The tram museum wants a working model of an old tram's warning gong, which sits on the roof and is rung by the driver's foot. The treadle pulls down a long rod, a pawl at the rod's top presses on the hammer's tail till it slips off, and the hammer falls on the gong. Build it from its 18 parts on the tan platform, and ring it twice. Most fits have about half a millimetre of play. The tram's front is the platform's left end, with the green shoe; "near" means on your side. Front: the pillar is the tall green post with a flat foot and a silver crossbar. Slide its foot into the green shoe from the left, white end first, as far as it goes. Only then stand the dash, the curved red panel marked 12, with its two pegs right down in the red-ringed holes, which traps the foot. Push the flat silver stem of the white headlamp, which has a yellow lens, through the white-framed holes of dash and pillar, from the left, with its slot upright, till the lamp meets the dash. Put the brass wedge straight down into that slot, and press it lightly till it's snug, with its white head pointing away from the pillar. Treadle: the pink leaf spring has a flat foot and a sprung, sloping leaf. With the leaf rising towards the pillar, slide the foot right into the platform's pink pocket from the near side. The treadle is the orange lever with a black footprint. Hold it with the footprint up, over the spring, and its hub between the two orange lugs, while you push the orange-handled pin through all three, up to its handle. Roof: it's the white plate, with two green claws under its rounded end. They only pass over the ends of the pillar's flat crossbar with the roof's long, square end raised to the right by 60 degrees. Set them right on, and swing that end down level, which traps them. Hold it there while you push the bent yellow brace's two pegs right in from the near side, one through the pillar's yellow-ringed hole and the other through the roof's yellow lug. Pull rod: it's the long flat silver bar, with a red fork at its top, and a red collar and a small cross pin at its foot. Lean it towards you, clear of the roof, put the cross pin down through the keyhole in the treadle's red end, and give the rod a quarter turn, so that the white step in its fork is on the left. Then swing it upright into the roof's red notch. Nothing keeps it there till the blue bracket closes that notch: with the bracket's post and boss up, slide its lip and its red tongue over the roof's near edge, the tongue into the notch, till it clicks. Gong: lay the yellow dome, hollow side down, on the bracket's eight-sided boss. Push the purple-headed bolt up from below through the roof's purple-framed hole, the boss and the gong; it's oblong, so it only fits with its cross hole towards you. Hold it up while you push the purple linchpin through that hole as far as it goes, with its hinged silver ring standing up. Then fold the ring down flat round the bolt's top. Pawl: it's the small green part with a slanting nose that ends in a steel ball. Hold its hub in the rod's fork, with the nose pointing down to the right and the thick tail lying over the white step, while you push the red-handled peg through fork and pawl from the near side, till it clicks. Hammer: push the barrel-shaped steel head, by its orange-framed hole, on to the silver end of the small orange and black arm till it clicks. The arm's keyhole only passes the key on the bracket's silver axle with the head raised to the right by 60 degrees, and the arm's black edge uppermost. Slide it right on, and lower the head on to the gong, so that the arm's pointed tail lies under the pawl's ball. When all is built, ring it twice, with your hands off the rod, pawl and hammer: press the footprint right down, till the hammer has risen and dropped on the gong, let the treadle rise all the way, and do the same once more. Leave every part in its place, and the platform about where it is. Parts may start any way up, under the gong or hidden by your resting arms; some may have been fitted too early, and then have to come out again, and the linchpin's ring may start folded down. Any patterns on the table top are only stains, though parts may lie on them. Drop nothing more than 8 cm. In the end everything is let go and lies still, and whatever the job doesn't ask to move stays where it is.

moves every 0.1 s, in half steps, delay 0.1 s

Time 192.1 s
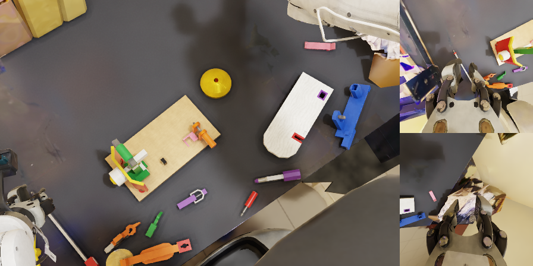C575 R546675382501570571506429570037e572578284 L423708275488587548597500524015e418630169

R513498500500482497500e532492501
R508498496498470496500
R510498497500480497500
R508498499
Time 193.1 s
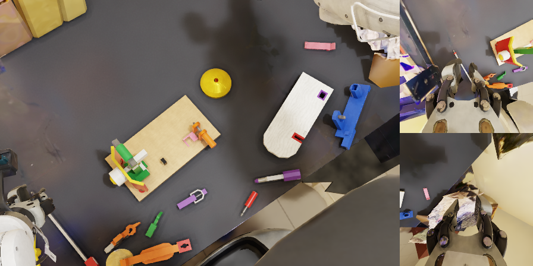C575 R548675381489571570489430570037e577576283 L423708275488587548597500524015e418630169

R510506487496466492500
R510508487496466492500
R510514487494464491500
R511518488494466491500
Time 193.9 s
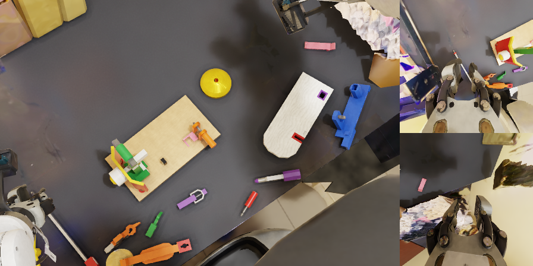C575 R551681377467578553444438556037e582577286 L423708275488587548597500524015e418630169

R516536499499466484500e510518527
R513534500501466486500
R513536500500466487500
R514538501498466486500
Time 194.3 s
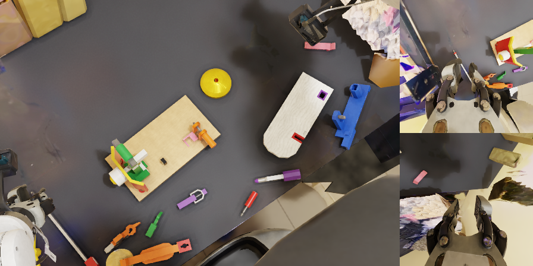C575 R553687376463581545428444541037e583580290 L423708275488587548597500524015e418630169

R517538500499466484500
R514538501501466486500
R516538499499466484500
R514538498499466484500
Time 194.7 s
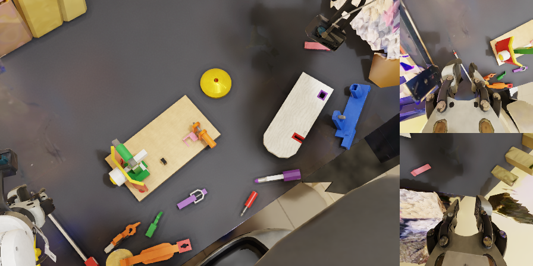C575 R556695376461586533413454517037e581586296 L423708275488587548597500524015e418630169

R513536500501466486500
R514538501499466484500
R514538501499466484500
R514538501501466486500e498530523
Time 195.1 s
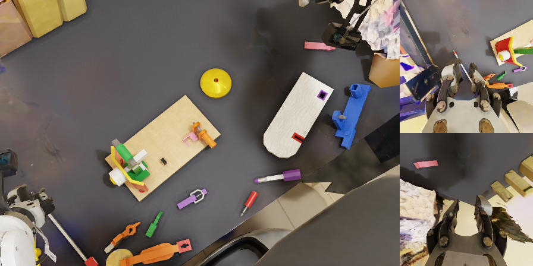C575 R558702376463590524407464494037e579591301 L423708275488587548597500524015e418630169

R514538498499466484500e498532523
R511536498498464486500
R510536500501464486500
R513538500501466486500
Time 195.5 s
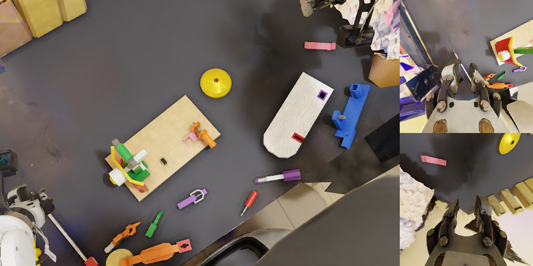C575 R561709375468594514409473469037e577598305 L423708275488587548597500524015e418630169

R513538500499466484500
R513536500499464484500
R513536500499464484500
R513538500501464486500
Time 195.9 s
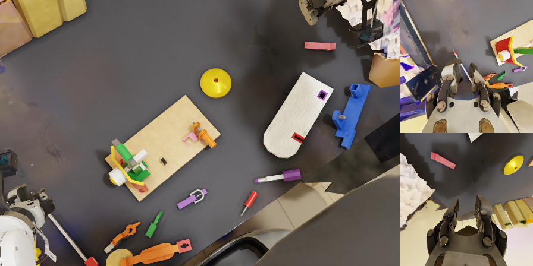C575 R563716375475597506417482447037e573605308 L423708275488587548597500524015e418630169

R510538500501464486500
R511538498500464483500
R510536500502464484500e497530510
R511536498501464486500e504528511
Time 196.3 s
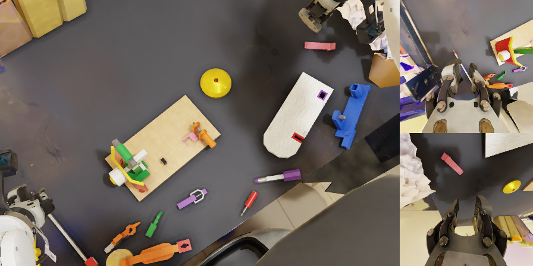C575 R566723374486599502433492426037e570612310 L423708275488587548597500524015e418630169

R508536499498466489500
R508536499498466486500
R510538500499464484500
R508536499501464486500e498528506
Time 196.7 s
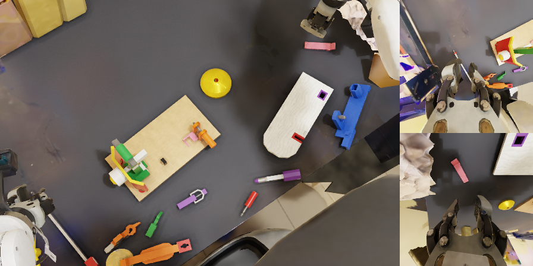C575 R568729374496600499453497412037e569617311 L423708275488587548597500524015e418630169

R504524498502480491500e512510507
R498520499501484496500
R503520500500478493500
R504522498499478492500
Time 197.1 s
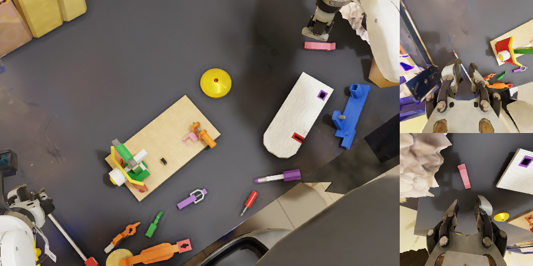C575 R570734374503600499468500405037e570621312 L423708275488587548597500524015e418630169

R501514498498488496500e509510504
R500512500500490497500e515506506
R500512500500488497500
R497512500501486496500
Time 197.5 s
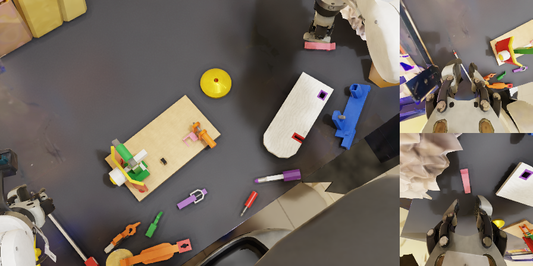C575 R571736374507600499478500403037e570623313 L423708275488587548597500524015e418630169

R501516498499486494500
R503516500501486496500
R503510500500490497500e512504504
R498504499e512500504
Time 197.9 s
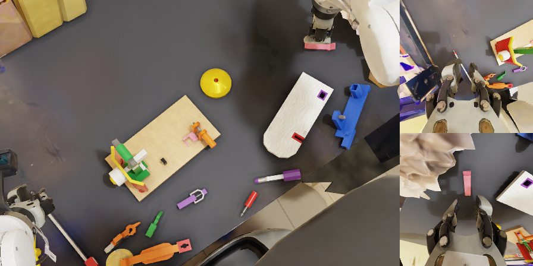C575 R572739374511599499487501401037e569625313 L423708275488587548597500524015e418630169

R493502502
R495500504
hold
hold
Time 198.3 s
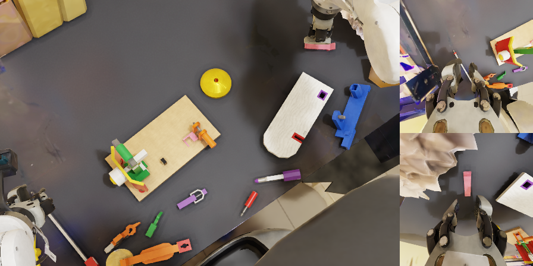C575 R571739374510599499487501401037e571625313 L423708275488587548597500524015e418630169

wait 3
R500506500500500500494
R500510500502500501494
R501514498
R502510497
R502512497
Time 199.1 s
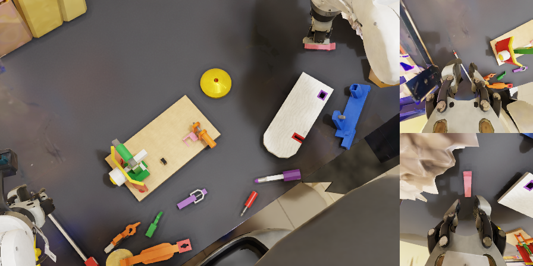C575 R571741374510600500487501401032e571626314 L423708275488587548597500524015e418630169

R500512500e516508505
R500514500e518510506
R498510499
R500510500
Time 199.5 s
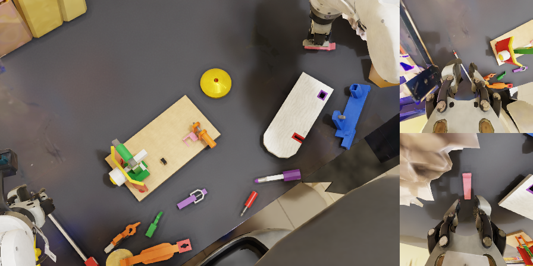C575 R571744374510600500487501401032e573628314 L423708275488587548597500524015e418630169

R501512498
R501514498
R500510500
R500510500
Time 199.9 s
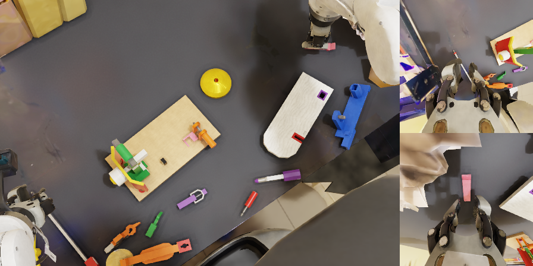C575 R572746374510600500487501401032e573629315 L423708275488587548597500524015e418630169

R500512500e515508504
R501514498e516510505
R498510499
R500510500
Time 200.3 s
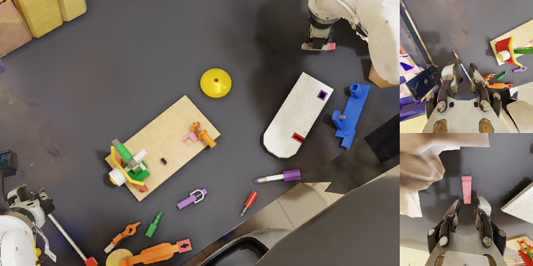C575 R572748373509600500487501401032e575631315 L423708275488587548597500524015e418630169

R503512500
R503514500
R500510500
R500504500
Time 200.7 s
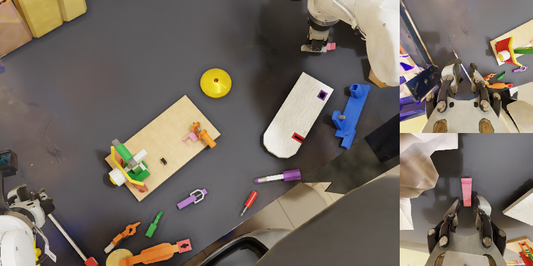C575 R572750374510600500487502401032e575633315 L423708275488587548597500524015e418630169

hold
hold
hold
R498500499499500502469
R500500500499500502469
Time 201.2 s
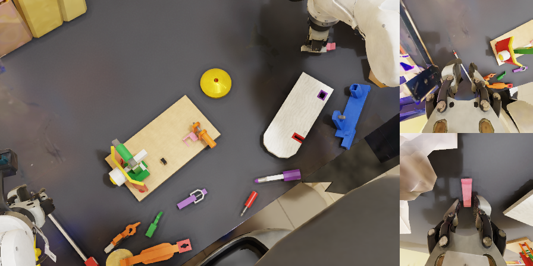C575 R572750374509600500487501401019e575633315 L423708275488587548597500524015e418630169

R500500500500500500482
R501500498500500500485
R501500498500498500485
R500500500500498500485
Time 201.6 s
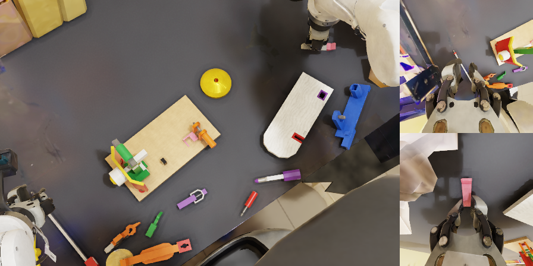C575 R572750374509600500487501401016e575632315 L423708275488587548597500524015e418630169

R500478500
R500456500
R499440504
R498438503
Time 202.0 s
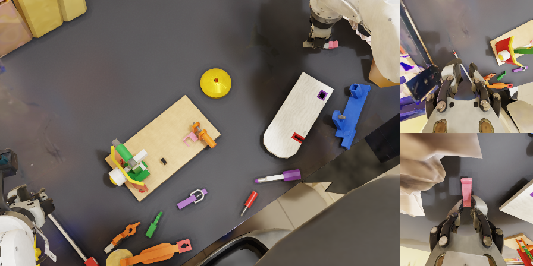C575 R572744373509600500487501401016e576628315 L423708275488587548597500524015e418630169

R499462502
R498484503
hold
hold
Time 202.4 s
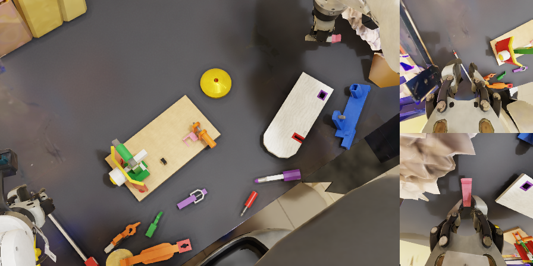C575 R572739373509600500487501401016e575623314 L423708275488587548597500524015e418630169

hold
R474502488
R448506476502496501490
R438508473
R440506470500496503490
R440508467
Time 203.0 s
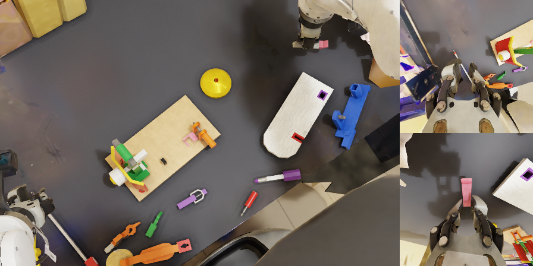C575 R563740369509600501489502401016e571622313 L423708275488587548597500524015e418630169

R444506468500496500490
R445506466500494500490
R442506461
R446506462499496502490
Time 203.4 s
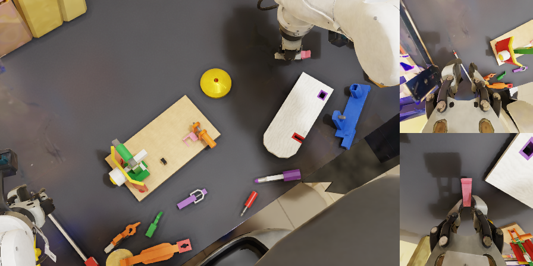C575 R551742362509600501492502400016e565620311 L423708275488587548597500524015e418630169

R448504459498494499490
R452504457
R452504457
R474502475500498500490
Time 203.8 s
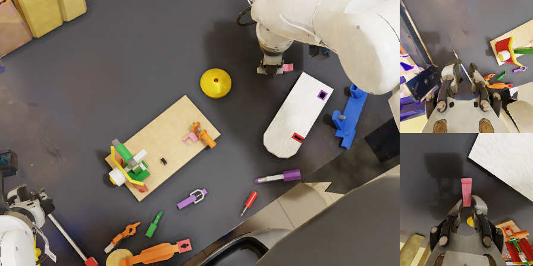C575 R542743354509600501494501400016e560619308 L423708275488587548597500524015e418630169

R479500482500496500490
R480500480
R478502476
R482502481500498497490
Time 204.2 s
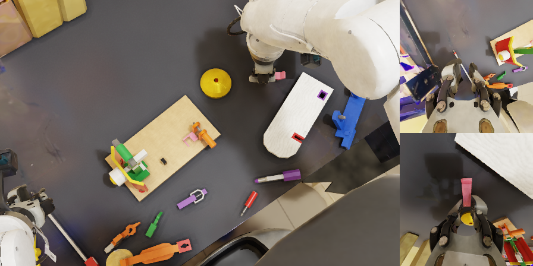C575 R537744349509600501496501400016e557618306 L423708275488587548597500524015e418630169

R485500486
R486502489
R490502487
R490502487
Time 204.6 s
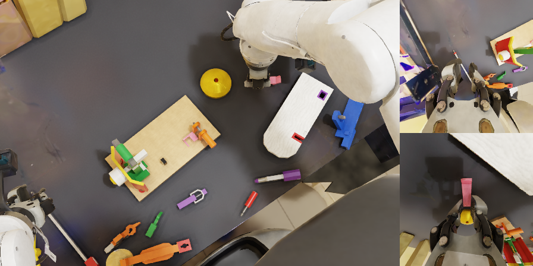C575 R535744347511599501497501400016e555617305 L423708275488587548597500524015e418630169

R488500489
R490500493
R494500495
hold
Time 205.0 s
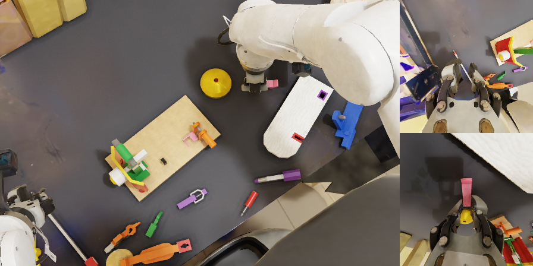C575 R534744345511599501497501400016e555617305 L423708275488587548597500524015e418630169

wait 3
R498508499
R500514500
R500518500
R500518500
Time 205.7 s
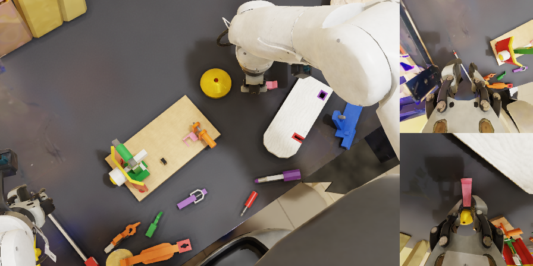C575 R533746345511599501497501400016e554619305 L423708275488587548597500524015e418630169

R500516500500498500490
R500516500
R500514500
R500510500
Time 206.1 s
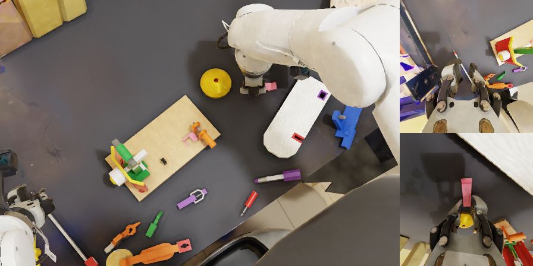C575 R533749345511599501497501400016e554621305 L423708275488587548597500524015e418630169

R500504500
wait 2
R500504500
R500508500
R500510500
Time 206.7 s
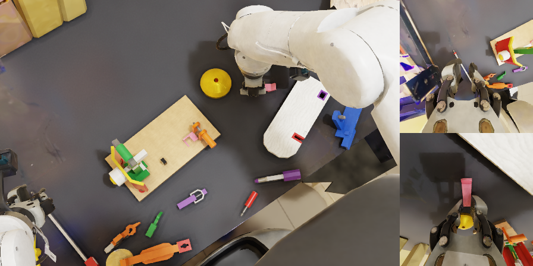C575 R533750345511599501497501400016e554622305 L423708275488587548597500524015e418630169

R500508500
R499504502
hold
R500500500
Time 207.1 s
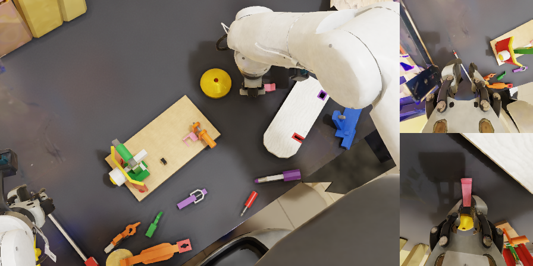C575 R533750345510599501497501400016e554622306 L423708275488587548597500524015e418630169

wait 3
R500500500500500500516
R500500500500500500516
R500500500500500500513
hold
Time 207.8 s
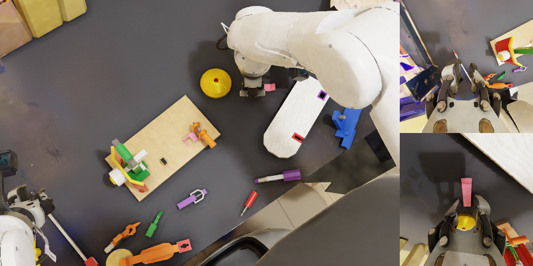C575 R533750345511599501497501400031e554622306 L423708275488587548597500524015e418630169

hold
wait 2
R497478500
R494456501
R490442503
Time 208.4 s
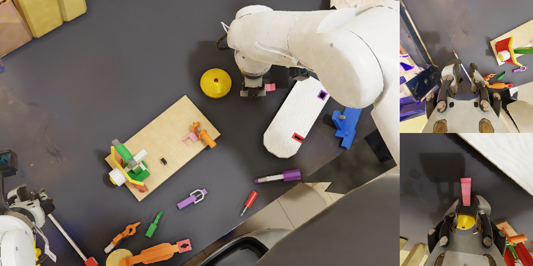C575 R533746345511599501497501400031e554620305 L423708275488587548597500524015e418630169

R492442501
R494464501
R496486502
hold
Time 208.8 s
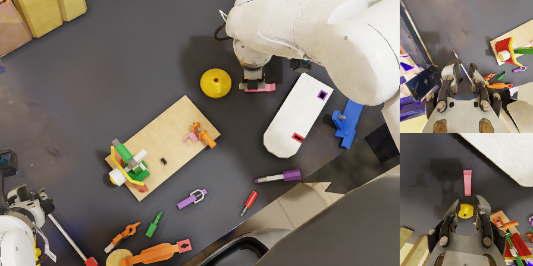C575 R532739346511599501497502400031e555614304 L423708275488587548597500524015e418630169

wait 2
R500500497502516501507
R501500498504532501507
R502498501504538501500
R502498501503538500500
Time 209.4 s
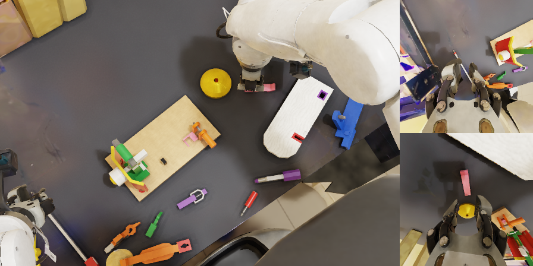C575 R532739345510599501479504402037e555613304 L423708275488587548597500524015e418630169

R502500501503538500500
R499500502504538501500
R500502500504538501500
R501500498504538501500
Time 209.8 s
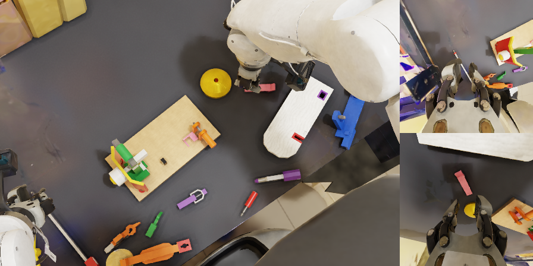C575 R532739345511599501456506411037e556613305 L423708275488587548597500524015e418630169

R502500501504540501500
R502500501503538500500
R502500501503538500500
R502500501504538501500
